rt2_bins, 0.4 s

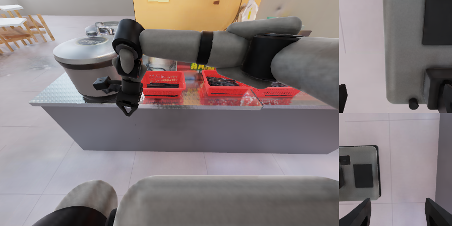R 407 206 280, 0 25 -97, 100 -3 -1, 49. L 99 194 -263, 10 0 -100, -1 -100 0, 89. Base. Camera 64 59 609, 70 0 -71, 0 -100 0

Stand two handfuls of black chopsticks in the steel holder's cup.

0 128 128 128 128 127 128 114 128 128 128 128 128 128 3 140 128 128
